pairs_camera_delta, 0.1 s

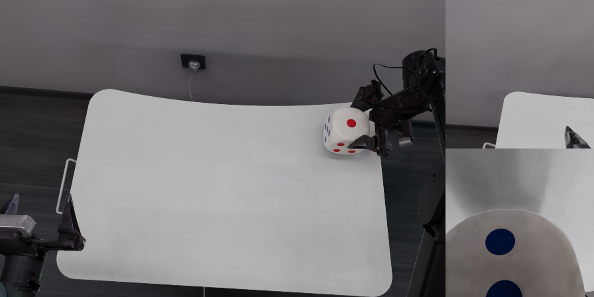R 283 -41 900, -51 32 80, -8 91 -42, 74. L -306 87 685, 3 -88 47, 100 2 -2, 88. Camera 899, 1 -39 -92

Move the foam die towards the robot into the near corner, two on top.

R: position x=-1 y=-2 z=-5 rotation rx=+0.2 ry=+0.0 rz=+0.0 grip=-41 | L: position x=+0 y=+0 z=+0
